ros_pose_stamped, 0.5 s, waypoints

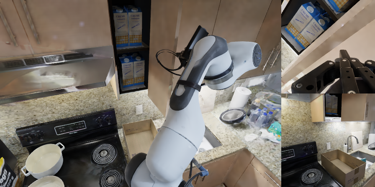R 429 -156 918, 89 33 -31, 45 -59 67, 0. Camera -253 157 1198, 81 -15 -57, -18 -98 -1
pose: {position: {x: 0.4290, y: -0.1558, z: 0.9182}, orientation: {x: 0.682, y: 0.435, z: 0.575, w: 0.123}}
gripper: {position: 0.0000}

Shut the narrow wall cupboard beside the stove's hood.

pose: {position: {x: 0.4410, y: -0.1608, z: 0.9087}, orientation: {x: 0.694, y: 0.433, z: 0.560, w: 0.131}}
